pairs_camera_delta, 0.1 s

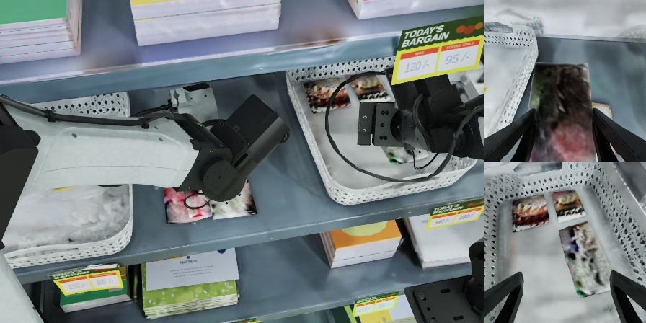R 250 -66 820, -1 -14 99, 100 2 2, 91. L -78 -24 752, -29 -23 93, 94 -24 23, 60. Camera 695, 0 -62 -79

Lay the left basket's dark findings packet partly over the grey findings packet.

R: position x=+19 y=+2 z=+4 rotation rx=-1.7 ry=-2.1 rz=-3.7 grip=+3 | L: position x=+29 y=+18 z=+17 rotation rx=-3.6 ry=-1.4 rz=+2.8 grip=-4
